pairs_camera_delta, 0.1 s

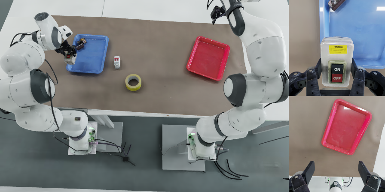R 423 -398 965, -1 38 93, 100 2 0, 88. L -500 -275 1182, 0 35 94, 100 3 -1, 60. Camera 1142, 2 -35 -94

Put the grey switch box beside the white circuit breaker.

R: grip=-1 | L: position x=-3 y=-3 z=-8 rotation rx=-0.2 ry=-0.9 rz=+0.0 grip=-41
